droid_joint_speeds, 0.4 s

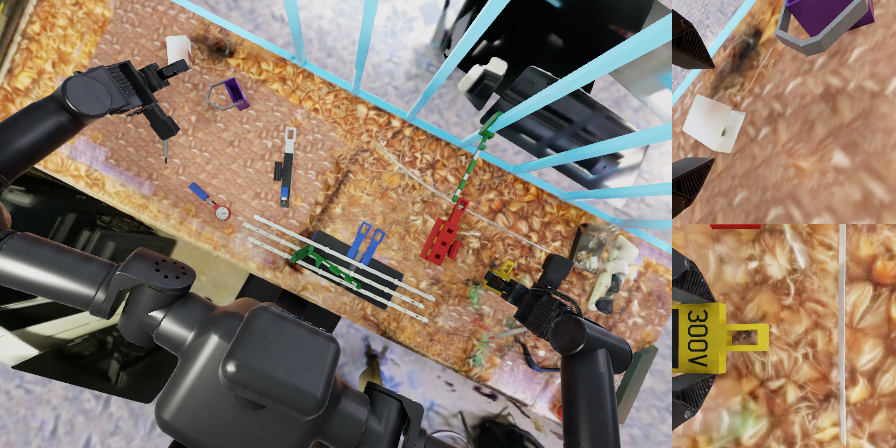R joints 31 -112 -12 -98 -120 53 -12, 386 -465 59, 13 0 -99, 7 -100 1, 62. L joints -20 109 -47 -101 -29 -10 -25, 409 617 89, 50 23 -84, -73 63 -26, 79. Camera 295 32 996, -1 -1 -100, 52 -86 0

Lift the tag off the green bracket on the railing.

[0.34, -0.26, -0.08, 0.30, 0.02, 0.05, 0.30, 0.80, 0.10, -0.09, 0.12, 0.07, -0.33, -0.08, -0.06, 0.23]
